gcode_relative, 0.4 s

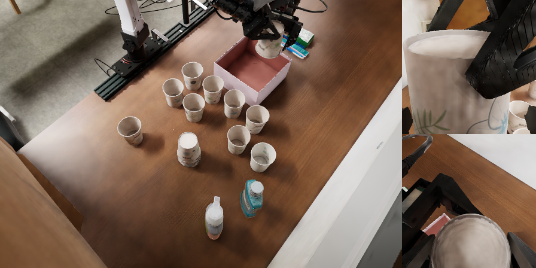R 412 -75 303, 59 55 -60, 69 -72 1, 54. L 406 -70 250, 25 -97 -1, -97 -25 2, 92. Camera 665 -661 871, -30 35 -89, 76 65 0

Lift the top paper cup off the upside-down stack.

T1 G91 G1 X-0.1 Y0.1 Z-0.6 A0.0 B0.0 C0.0 S48.0
T2 G91 G1 X0.0 Y0.0 Z0.0 A0.0 B0.0 C0.0 S92.0
